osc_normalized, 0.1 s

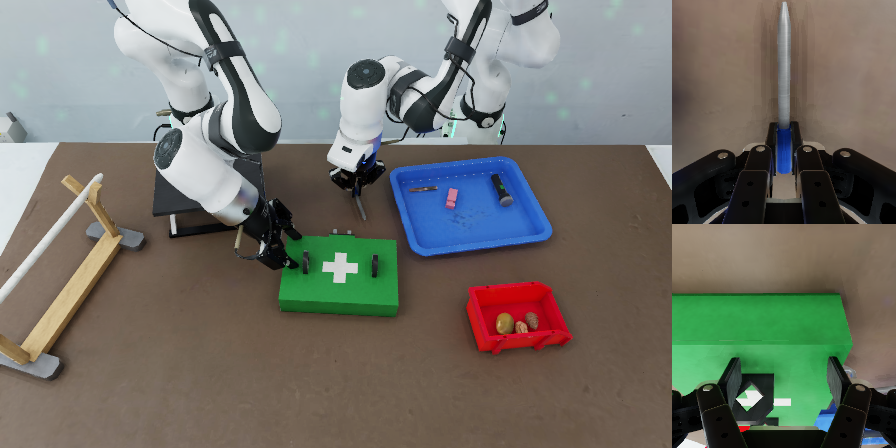R 520 -96 62, 4 53 -85, -100 7 0, 69. L 323 38 27, -6 -1 -100, 23 -97 0, 13. Camera 1034 -25 847, -60 1 -80, 1 100 1

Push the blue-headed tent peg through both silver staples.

[0.000, 0.000, 0.000, 0.000, 0.000, 0.000, -0.60, 0.063, 0.041, 0.014, 0.044, -0.044, -0.219, 1.00]
